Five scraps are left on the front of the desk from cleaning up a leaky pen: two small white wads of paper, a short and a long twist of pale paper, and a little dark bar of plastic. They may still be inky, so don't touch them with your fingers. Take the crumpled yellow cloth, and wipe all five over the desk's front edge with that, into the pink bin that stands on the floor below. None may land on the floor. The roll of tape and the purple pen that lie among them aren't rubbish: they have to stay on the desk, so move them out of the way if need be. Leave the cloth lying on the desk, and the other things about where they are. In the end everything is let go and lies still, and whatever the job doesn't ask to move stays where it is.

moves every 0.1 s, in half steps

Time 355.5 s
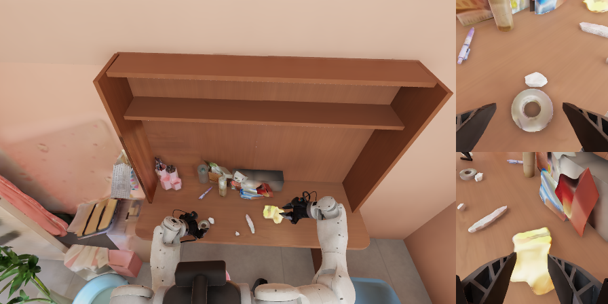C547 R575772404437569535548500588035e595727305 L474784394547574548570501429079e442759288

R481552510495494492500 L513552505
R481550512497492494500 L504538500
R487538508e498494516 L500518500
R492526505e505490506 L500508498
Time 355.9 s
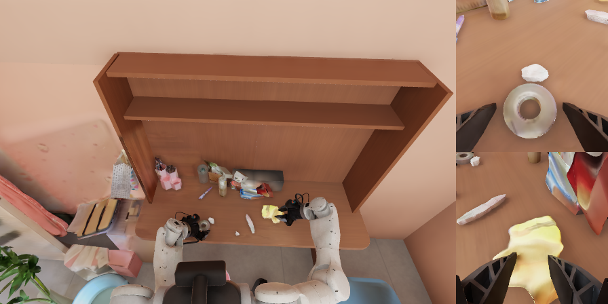C547 R572781405437571531545500590035e593728309 L475790394547575547570500429079e445759287

R506522499
R504524500
R500518498498502498464 L500500500500502500465
R500514496496500498465 L500500500500502500465
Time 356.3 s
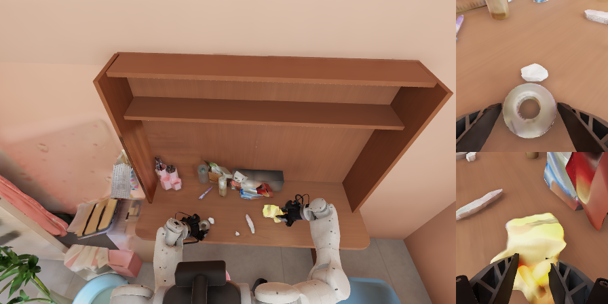C547 R572783406438571532545499589027e593727310 L475790394547575547570500429062e445759287

R500510496498500498474 L500502500500500500478e508500499
R500508496498500500474 L500500500500500498488e510500499
R500508496498500500474 L502500498500500498488
R500508496 L500502500500500500488
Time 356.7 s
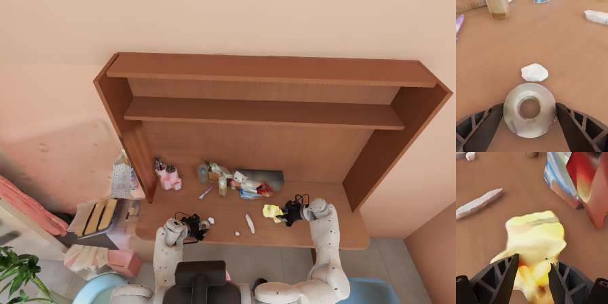C547 R572784406438572532545500589027e592727310 L475790394548574547570500429058e446759287

R500506496 L500486498
R500504496 L498476498
R500504496 L498470500
R500504498 L498474500
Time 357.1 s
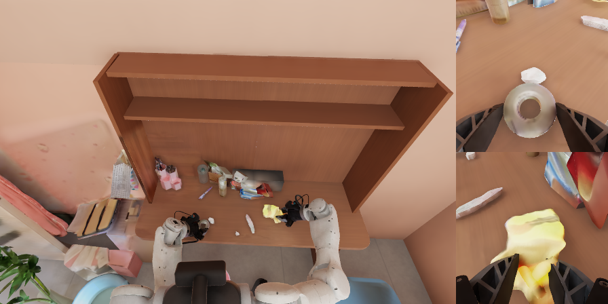C547 R572784406438572532545500589026e593727310 L475786393548575546570499429058e445759288

Re510486499 L498478500
Re512484499 L498484502
R506498499 L498486502
R504498502 L498486500
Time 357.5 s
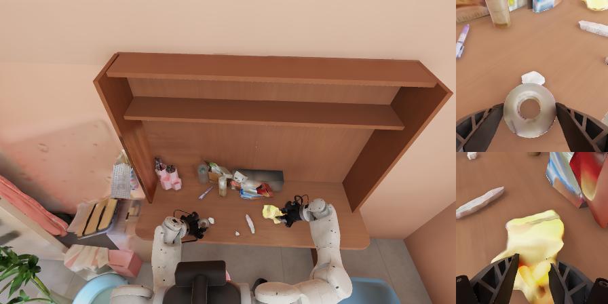C547 R572785405438572531545500589026e594726310 L474784393548574546570499429058e444759289

L498486500
L498486502
L498490502
L498494502
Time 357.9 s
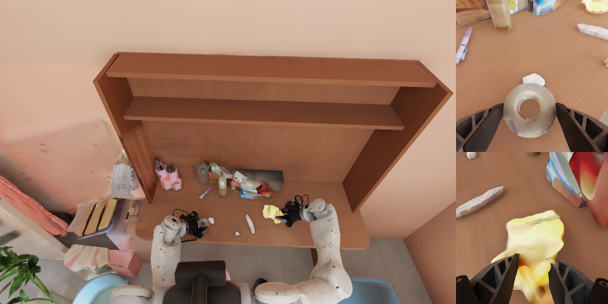C547 R572785405438572531545500589026e594726310 L474782393548574546570499429058e443759289

hold
hold
hold
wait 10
L489498527500496500490
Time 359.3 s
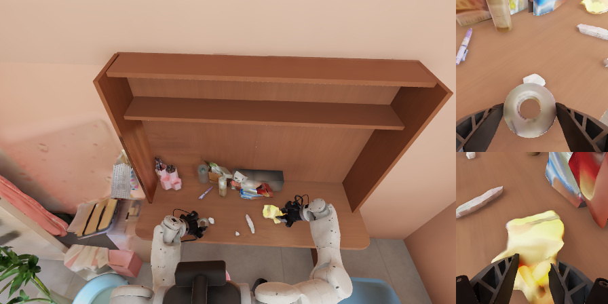C547 R572785405438572531545500589026e594726310 L474781394548574547570500429058e443759290

L476496555500490500490
L474496559500488500490
L474496559500490500490
L473498563500488500490
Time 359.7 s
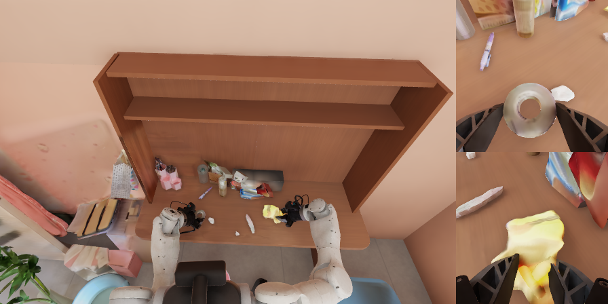C547 R572785405438572531545500589026e594726310 L469781406544574550575500434058e444758299

L474496559500488500490
L476496559500490500490
L471496566500488500490
L474496559500490500490e519480548
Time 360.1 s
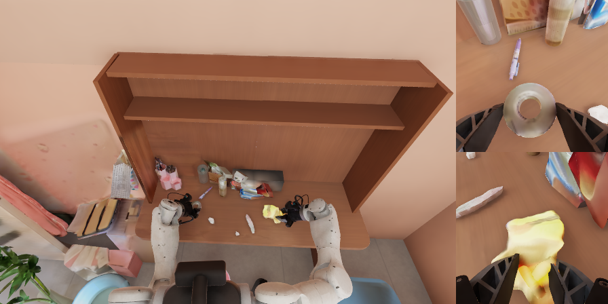C547 R572785405438572531545500589026e594726310 L463780418539575554580501441058e445755309

L476496559500490500490e521478548
L477496563500488498490
L476496557500490498490
L476500557500490498490
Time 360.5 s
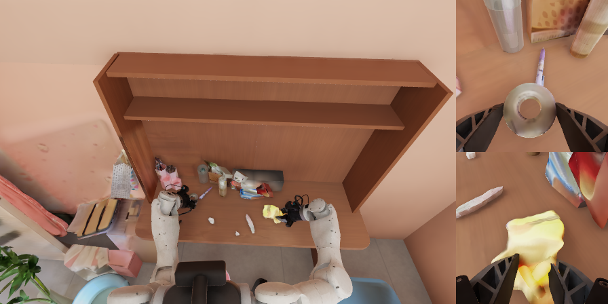C547 R572785405438572531545500589026e594726310 L458779430536574557585500447058e448750318

L473502563500486500490
L478502557500488500490e515468547
L488516540e514474533
L491528527
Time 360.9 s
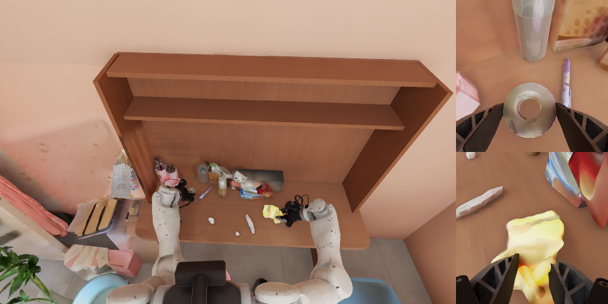C547 R572785405438572531545500589026e594726310 L454781440532574559588501452058e449745326

L492532517
L494524515
L493520511
L493516509
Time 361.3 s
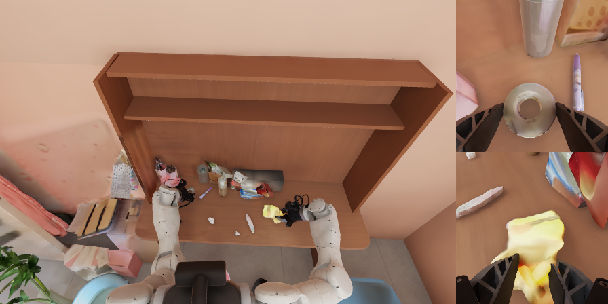C547 R572785405438572531545500589026e594726310 L453786443532574559588500452058e449743328

L495512507
L496510502
L498512500
L498514500
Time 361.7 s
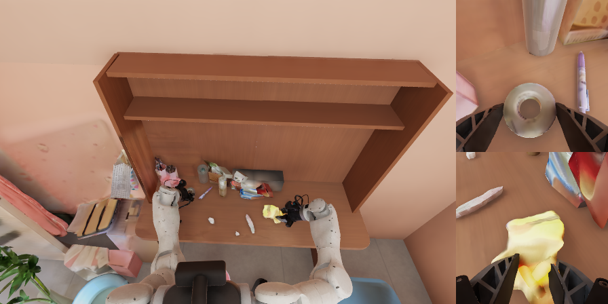C547 R572785405438572531545500589026e594726310 L452788444532574559588500452058e448743329

L500514498
L500514498
L500510500
L500508498498500500516
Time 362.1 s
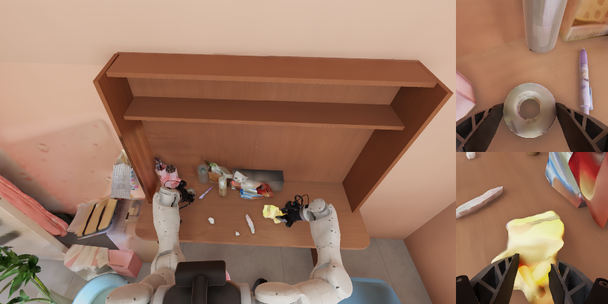C547 R572785405438572531545500589026e594726310 L452789444532574559588500452059e448743329

L500504498498500500516
L498502500500500500511
hold
L498504498
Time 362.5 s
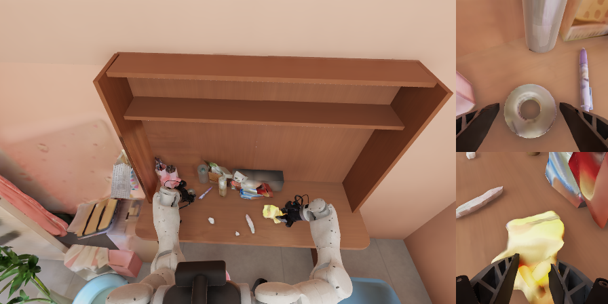C547 R572785405438572531545500589026e594726309 L452790444532574559588500452072e448743329

hold
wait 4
R493500495500510500490 L494474487500502500500
R485500490500522500490 L487448473500504498500
R484506482498522498490 L481440476502504500500
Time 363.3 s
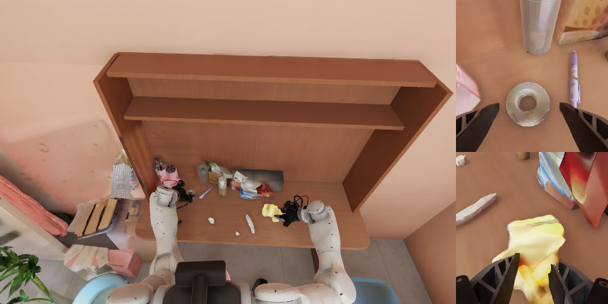C547 R570784406442571539555500584026e596726304 L451783440534574558587499450072e446745327

R481510476498522498490 L476460462502516500492
R477506476498526500490 L472472447504530498492
R481510476498518500490 L469486459502522500495
R477512476498518500490 L473486457502522500492
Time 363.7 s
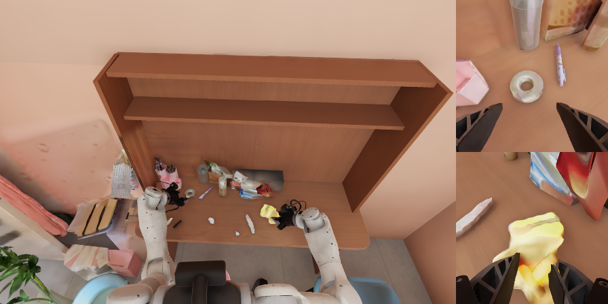C547 R567784403450572548568499573026e597727295 L446778431545573552577499436063e438748324

R473508479498526500490 L478480444504530498492
R473508479498518500490 L469488457502522500500
R465512474496520502490 L473488457502522498492e427504476
R459506476498528502490 L473482443504530496493e408500470
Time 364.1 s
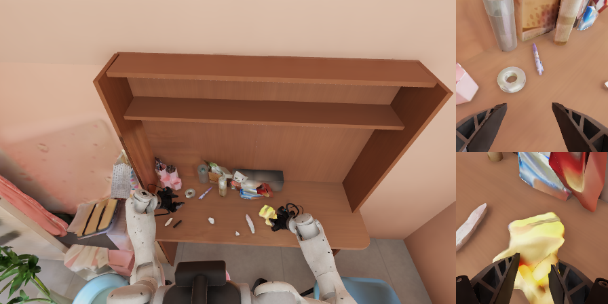C547 R563784401460572556581499559026e596731287 L442774421557569544563498422052e426749320

R455506475498518504490 L466494451500522502500
R451506473498508504490 L475490455500524500492
R447502474500508502490 L475482442504532498492
R451502477 L466494451500522502495
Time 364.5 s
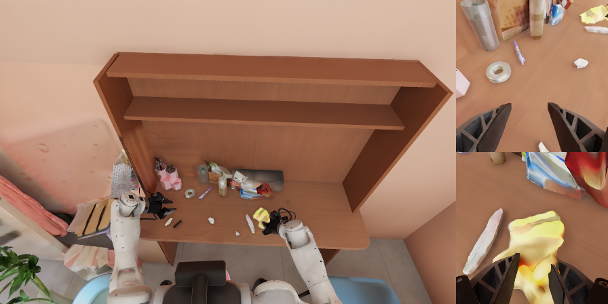C547 R554784396464572559585499552026e591736281 L436770411565568535548499412044e409746314

R451502477 L475494453500524502492
R451502475 L475486442502532498492
R455502479 L469494453500522500500
R451502477 L485504477498508502500
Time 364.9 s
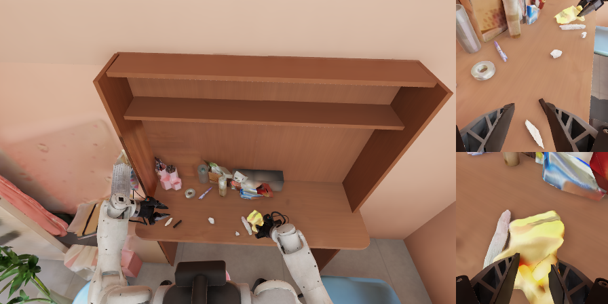C547 R546784392465572560586499552026e588740278 L431768402570567524533500405036e396740310

R445502474500502500490 L501504492
R453502479 Le471478493
R464502480498510502490e480514484 Le465472494
R469502479498518502490e471520479 L496504496
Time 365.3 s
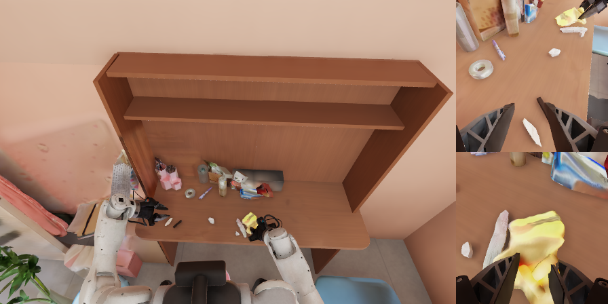C547 R539785389469572562589499546026e583743275 L431768401571567524532500405036e391736308

R461502476498514504490 L502500500
R472502483500512502490
R476502487500512502490 Le467468496
R477502489498510502490e477514489 Le463464494
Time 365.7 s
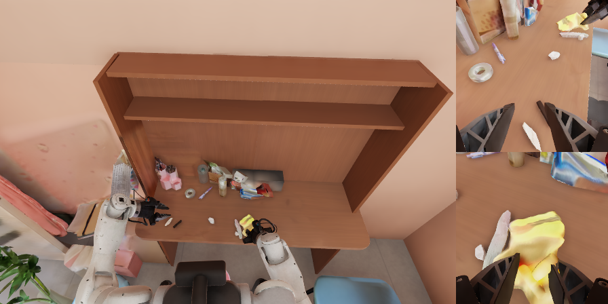C547 R534785386475572565593499537026e577747272 L432768402571566524532500405036e390735308

R479502488498510504490e485508494 L492506497
R483500492500508502490
R485502492500506502490
R485502492498506502490 Le473470497
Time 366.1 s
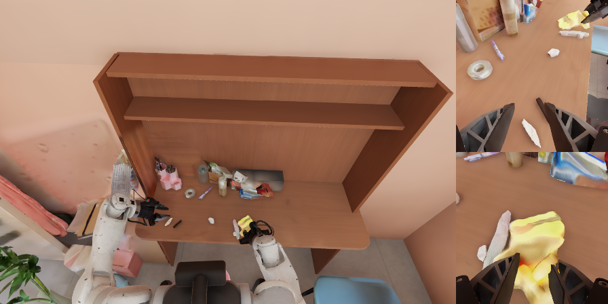C547 R532785384478572566595499532026e574749270 L432768401571567524532500405036e388733308

R487502491498508502490 Le472466497
R485500494500506502490e498502500 L496506498
R489502495e508496503
R496502496
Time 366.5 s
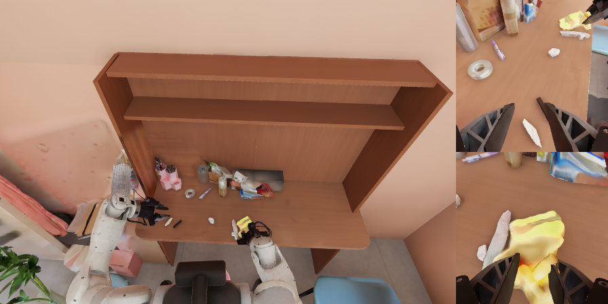C547 R530785384480572567596500528026e572750270 L432769401570567523532500405036e385730308

R498500498
hold
hold
hold
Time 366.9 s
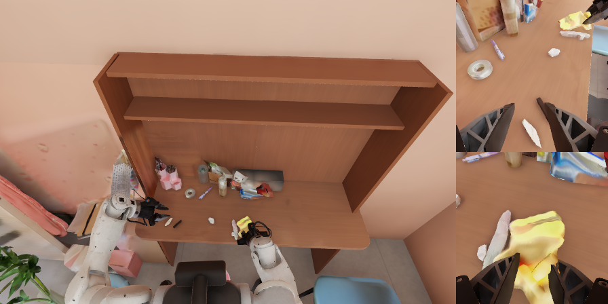C547 R530785384480572567596500528026e572750270 L432769401570567523532500405036e385730308

hold
hold
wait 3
R473500495498508500490
R448500488498516500490
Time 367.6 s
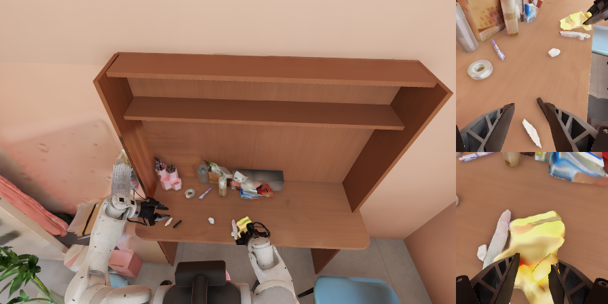C547 R528785383484572567597498524026e569751270 L432769402570567524532500405036e385729308

R424500488500510504490
R425500492
R431500498500492502490
R436500501498482502490e517500540
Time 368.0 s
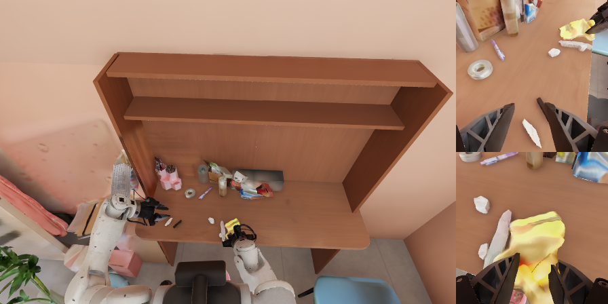C547 R512785381481572567597501526026e563755273 L432769402570567524532500405036e385729308

R455500507500474500490e552486553
R473500513502468496490
R485500514502466496490
R487500512502466498490
